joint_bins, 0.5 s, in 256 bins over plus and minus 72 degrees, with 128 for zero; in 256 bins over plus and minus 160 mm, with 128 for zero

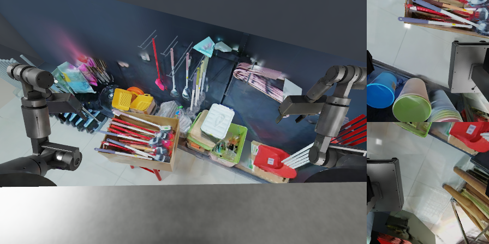R joints 120 -60 -71 -102 9 141 -8, 462 -536 1205, -4 -1 -100, 0 -100 1, 96. L joints 56 74 -88 -105 -13 141 -21, 478 532 1220, 0 -1 -100, 1 -100 1, 96. Torso joints 408. Base. Camera 64 -2 1895, 50 -1 -87, -1 -100 0

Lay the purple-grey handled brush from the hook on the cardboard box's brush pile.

128 128 128 128 128 128 128 253 128 128 128 128 128 128 128 255 128 147 122 124
